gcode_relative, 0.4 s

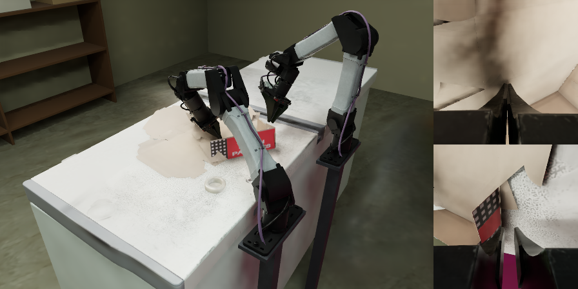R 262 -204 60, 27 40 -87, -43 -76 -48, 12. L 378 -37 18, -22 -43 -88, -39 -79 48, 0. Camera -284 844 651, 52 -68 -52, -80 -60 0

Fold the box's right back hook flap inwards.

T1 G91 G1 X48.9 Y-43.2 Z-18.4 A4.2 B-0.8 C-2.4 S30.0
